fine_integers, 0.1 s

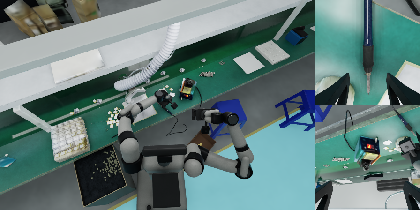R 280 -254 334, 58 0 -82, 2 100 1, 89. L 492 -58 73, 0 0 -100, -71 71 0, 47. Camera -169 36 1267, 48 -2 -87, -5 -100 0
28036,-25440,33439,265,25241,39,8924,49155,-5814,7271,-11989,29016,-39,4673

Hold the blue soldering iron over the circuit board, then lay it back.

done
